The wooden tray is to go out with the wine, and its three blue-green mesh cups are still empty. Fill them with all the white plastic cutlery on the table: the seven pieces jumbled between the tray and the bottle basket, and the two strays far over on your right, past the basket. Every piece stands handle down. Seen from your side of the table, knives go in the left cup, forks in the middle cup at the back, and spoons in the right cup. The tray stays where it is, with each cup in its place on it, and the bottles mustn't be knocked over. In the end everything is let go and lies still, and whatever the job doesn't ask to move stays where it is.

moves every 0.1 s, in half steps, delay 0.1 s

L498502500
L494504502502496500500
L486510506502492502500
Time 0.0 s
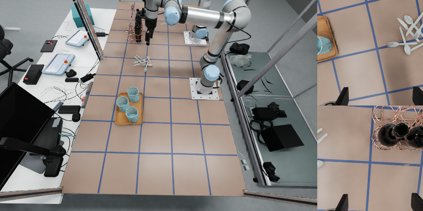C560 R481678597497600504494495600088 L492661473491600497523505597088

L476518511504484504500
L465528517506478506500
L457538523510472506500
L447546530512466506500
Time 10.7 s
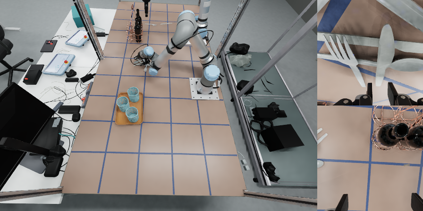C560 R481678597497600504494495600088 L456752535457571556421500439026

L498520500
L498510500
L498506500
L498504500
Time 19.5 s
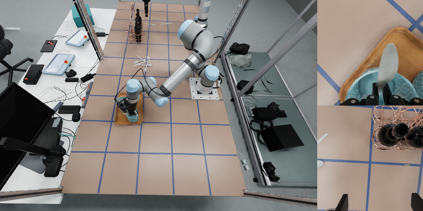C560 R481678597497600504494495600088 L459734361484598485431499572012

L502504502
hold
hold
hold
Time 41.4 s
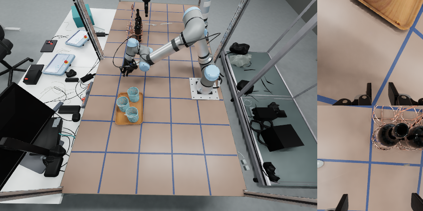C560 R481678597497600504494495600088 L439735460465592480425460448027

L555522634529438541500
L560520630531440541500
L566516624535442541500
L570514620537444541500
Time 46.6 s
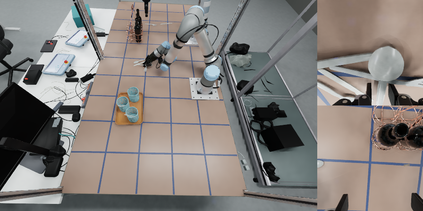C560 R481678597497600504494495600088 L474754511430571491513500401027

hold
L500476500500500500486
L500452500500500500490
L499438472486510494490
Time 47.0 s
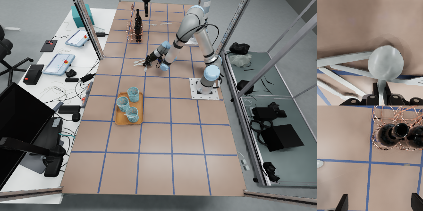C560 R481678597497600504494495600088 L474753511430571491513500401011

L496432444472518489490
L493430418461526483490
L489432402453530480490
L486432394451534476490
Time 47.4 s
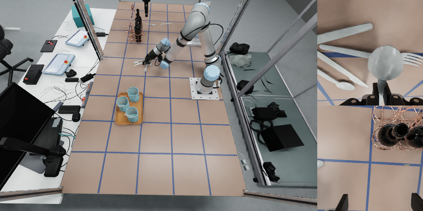C560 R481678597497600504494495600088 L473744505432573488505488401011

L486432390449536474490
L486432388451538472490
L486432388451538470490
L484430388453540470490
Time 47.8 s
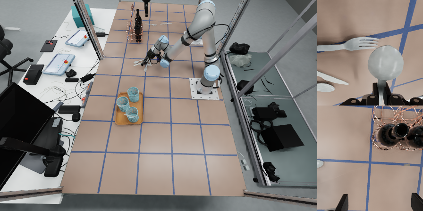C560 R481678597497600504494495600088 L471736492438577482488468406011

L482428389455540468490
L482428389457542467490
L484428388459542465490
L484428388459544465490
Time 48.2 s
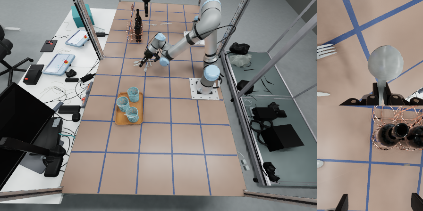C560 R481678597497600504494495600088 L469727478445580477468454417011

L484430388461544465490
L487446414471534473490
L492464442481524481490
L495480466490514488490
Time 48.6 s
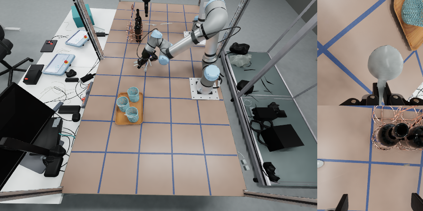C560 R481678597497600504494495600088 L467719466452583473449448431011

L497490482496506494490
L498496492
L500498496
hold
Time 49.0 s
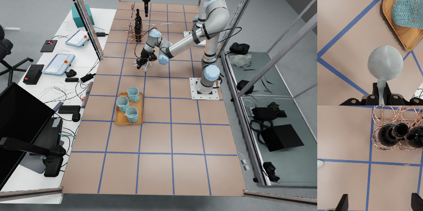C560 R481678597497600504494495600088 L467718464453584472446448434011

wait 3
L498502498498502500490
L496502490496504496490
L489502478492510492490
L483502463488516486490
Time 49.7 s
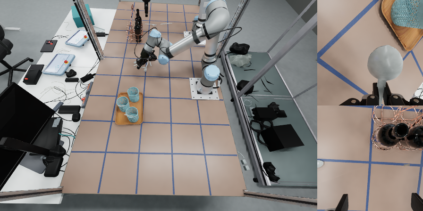C560 R481678597497600504494495600088 L467718464453584472445448435011

L478502447483524481490
L472500431479530475490
L469500417477538469490
L467498403475544463490
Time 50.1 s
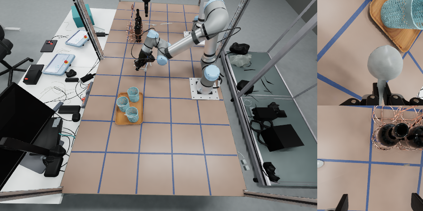C560 R481678597497600504494495600088 L464718457457586471434448445011

L466498391473548459490
L468496381473552457490
L470496375474556453490
L474494369476558453490
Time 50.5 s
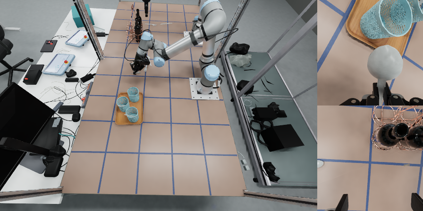C560 R481678597497600504494495600088 L460717444466589468417456466011

L479492367478560451490
L483492364480560451490
L489490366484558453490
L494490370486556454490
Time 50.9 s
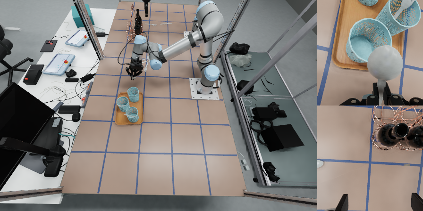C560 R481678597497600504494495600088 L457716428476592467404472491011

L498490378491554458490
L502490388493550460490
L505490400495546466490
L505492414497540470490
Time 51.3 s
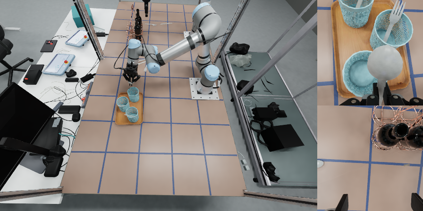C560 R481678597497600504494495600088 L457714413485593468402489514011

L506494432499532476490
L504496450499522482490
L503500468500514488490
L501502482500508494490
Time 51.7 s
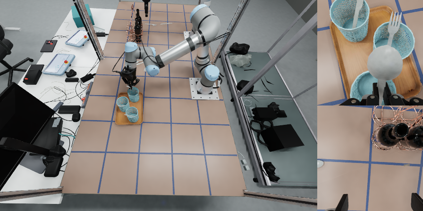C560 R481678597497600504494495600088 L457713405490594469403498526011

L502502490
L502504496
hold
hold
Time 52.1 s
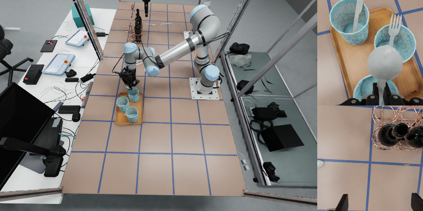C560 R481678597497600504494495600088 L458713404490594469404499528011

hold
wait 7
L498526504
L498584514
L505640524
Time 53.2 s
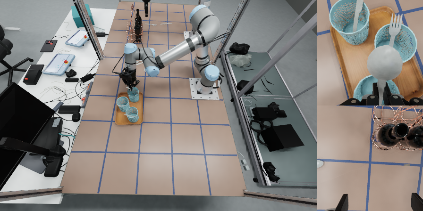C560 R481678597497600504494495600088 L458715404491595469404500528011

L509654530
L509624524
L509582516
L506544508
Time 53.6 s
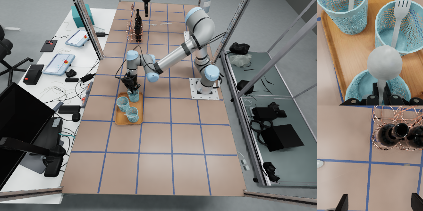C560 R481678597497600504494495600088 L458732408491595469404499528011

L504522504
L502510502
hold
hold
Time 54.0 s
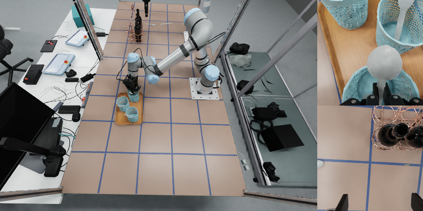C560 R481678597497600504494495600088 L459735408491595469404500528011

hold
L498496498
L498496498
L498496498
L498496498
L498496498
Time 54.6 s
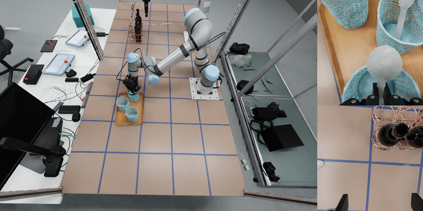C560 R481678597497600504494495600088 L459735408491595469404500528011

hold
hold
L500498500500500500517
L500498500500502500517
L500500502500500500517
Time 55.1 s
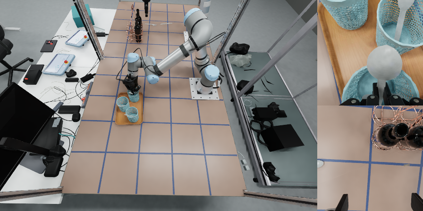C560 R481678597497600504494495600088 L459735408491595469404500528011

L500500502500500500517
L505454516500500500509
L509410532
L514396558518500499500
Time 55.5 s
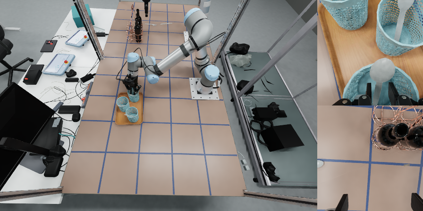C560 R481678597497600504494495600088 L459732409491595469404500528028

L519396579534502499500
L523408597550502496500
L526416607560502496500
L521438583548502496500
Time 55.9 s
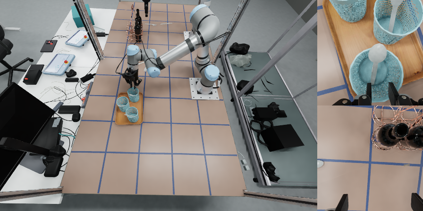C560 R481678597497600504494495600088 L461720418492598483404497528028

L514458560534500497500
L507476534520500499500
L503488518510500500500
L500494508
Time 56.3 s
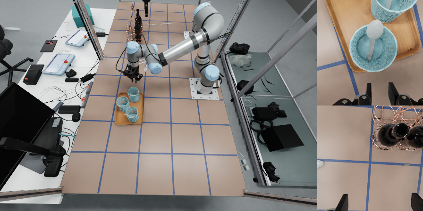C560 R481678597497600504494495600088 L463715425493600496404494528028

L500498504
hold
hold
hold
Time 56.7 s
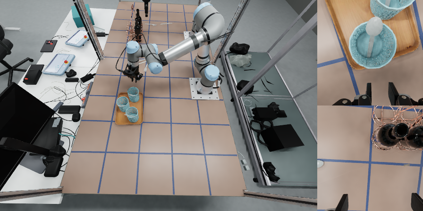C560 R481678597497600504494495600088 L463714426492600498404493528028

hold
L499516522504500500500
L497554586518500499500
L502604680538498495500
L522654779560496488500
L522634747552496488500
